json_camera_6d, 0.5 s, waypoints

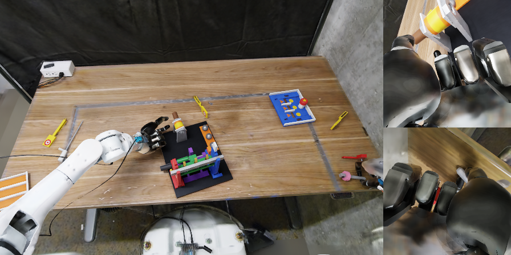R 634 191 916, 10 52 85, -15 85 -51, 9, tips -14 -156 235, -15 -173 236, 3 -143 142, 23 -147 143, 40 -148 124. L -97 -17 966, 81 -48 32, 1 57 82, 43, tips -47 141 233, -46 194 233, -19 151 138, 1 153 133, 18 163 120. Camera 875, 0 -55 -83
{"right": {"position": [0.634, 0.191, 0.916], "rotation": [0.984, 0.076, -0.160, -0.148, 0.849, -0.507], "gripper": 0.009, "thumb": [-0.014, -0.156, 0.235], "index": [-0.015, -0.173, 0.236], "middle": [0.003, -0.143, 0.142], "ring": [0.023, -0.147, 0.143], "little": [0.040, -0.148, 0.124]}, "left": {"position": [-0.097, -0.017, 0.966], "rotation": [0.580, 0.667, -0.467, 0.013, 0.566, 0.824], "gripper": 0.043, "thumb": [-0.047, 0.141, 0.233], "index": [-0.046, 0.194, 0.233], "middle": [-0.019, 0.151, 0.138], "ring": [0.001, 0.153, 0.133], "little": [0.018, 0.163, 0.120]}}

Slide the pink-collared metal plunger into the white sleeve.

{"right": {"position": [0.605, 0.166, 0.887], "rotation": [0.986, 0.119, -0.114, -0.160, 0.851, -0.500], "gripper": 0.000, "thumb": [-0.014, -0.156, 0.235], "index": [-0.015, -0.173, 0.236], "middle": [0.003, -0.143, 0.142], "ring": [0.023, -0.147, 0.143], "little": [0.040, -0.148, 0.124]}, "left": {"position": [-0.094, -0.041, 0.920], "rotation": [0.512, 0.781, -0.359, 0.005, 0.415, 0.910], "gripper": 0.053, "thumb": [-0.048, 0.137, 0.234], "index": [-0.048, 0.197, 0.234], "middle": [-0.019, 0.151, 0.138], "ring": [0.001, 0.153, 0.133], "little": [0.018, 0.163, 0.120]}}
